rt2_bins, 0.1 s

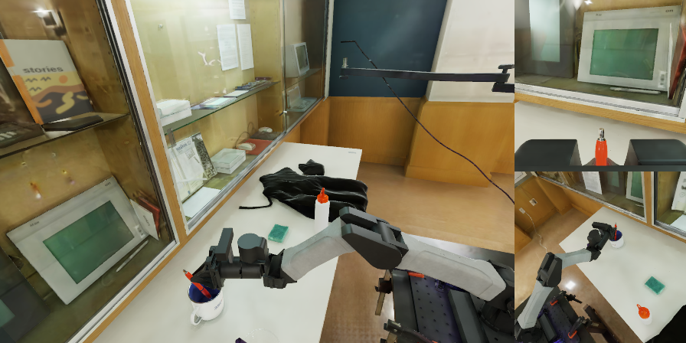R 719 121 130, 96 27 -4, 27 -96 0, 10. Camera 344 500 707, 35 -82 -46, -93 -36 -7

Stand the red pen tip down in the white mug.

0 128 128 128 127 128 128 255
